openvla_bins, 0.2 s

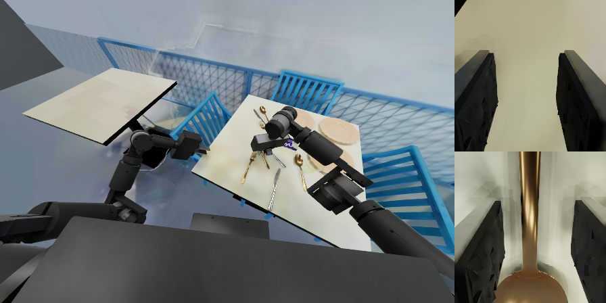R 193 1 707, -5 42 91, -97 18 -13, 26. L -115 -6 687, 72 16 67, 61 -60 -51, 24. Base. Head 6 54. Camera 603, 0 -57 -82

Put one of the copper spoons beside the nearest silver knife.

128 129 129 128 128 128 73 128 128 128 128 128 128 73 128 128 128 128 128
